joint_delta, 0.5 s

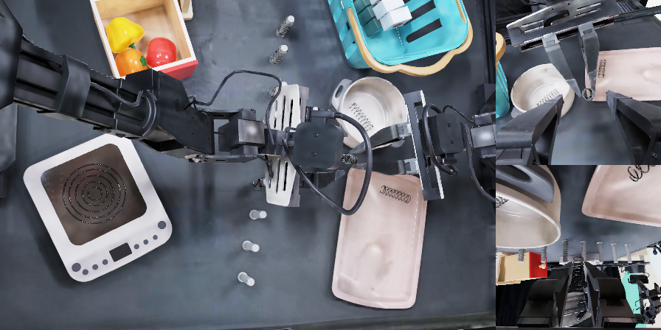R joints 6 -10 63 -5 -18 7, -47 -110 84, -11 80 -60, -99 -11 3, 14. L joints -6 16 35 -9 -31 14, -44 -63 120, -3 -94 -35, -99 8 -13, 45. Camera -120 202 715, 10 -22 -97, -3 -97 22

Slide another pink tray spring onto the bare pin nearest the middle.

R487501484500485474486 L499499495499500500499
